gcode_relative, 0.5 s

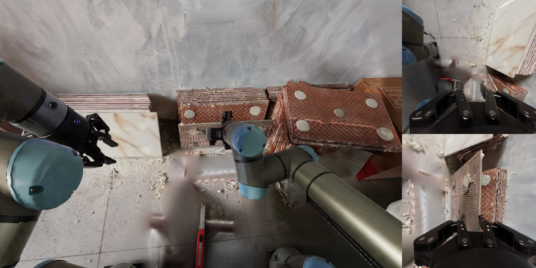R 506 -95 245, 62 1 -79, 79 0 62, 40. L 350 256 401, 0 -31 -95, 100 0 0, 46. Camera 128 49 869, 49 -7 -87, -8 -100 4

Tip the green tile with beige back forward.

T1 G91 G1 X2.9 Y0.6 Z3.8 A-5.7 B9.7 C-2.8 S40.2
T2 G91 G1 X0.0 Y0.0 Z0.0 A0.0 B0.0 C0.0 S46.1
